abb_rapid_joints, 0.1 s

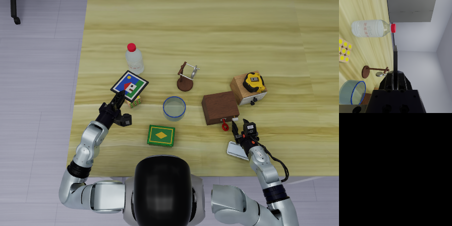R joints 30 -63 -12 -33 64 22 -5, 273 -239 94, 89 19 -41, -22 98 -1, 36. L joints -2 47 1 -39 37 4 -38, 319 158 194, 91 -38 -16, 15 -7 99, 6. Camera -32 7 975, 35 0 -94, 4 -100 2
T_ROB_R: MoveAbsJ [30.4,-62.8,-12.4,-33.0,63.6,21.5,-5.1], vmax, fine, tool0;
T_ROB_R: g_MoveTo 35.9;
T_ROB_L: MoveAbsJ [-2.3,46.5,1.3,-39.1,37.2,3.9,-38.4], vmax, fine, tool0;
T_ROB_L: g_MoveTo 6.0;

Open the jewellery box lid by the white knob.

T_ROB_R: MoveAbsJ [30.9,-62.6,-12.6,-33.2,64.4,21.7,-5.2], vmax, fine, tool0;
T_ROB_R: g_MoveTo 36.0;
T_ROB_L: MoveAbsJ [-1.9,46.9,1.5,-39.0,37.6,4.0,-38.5], vmax, fine, tool0;
T_ROB_L: g_MoveTo 0.0;
